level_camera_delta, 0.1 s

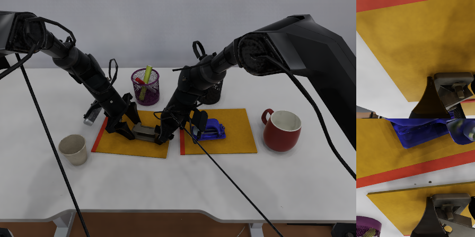R -55 583 507, -40 91 9, -25 -2 -97, 50. L -140 583 529, 45 89 -10, 22 0 98, 51. Camera 603, -1 71 70, 100 1 0

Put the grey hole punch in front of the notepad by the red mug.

R498482499502499502459 L502483498500501501460
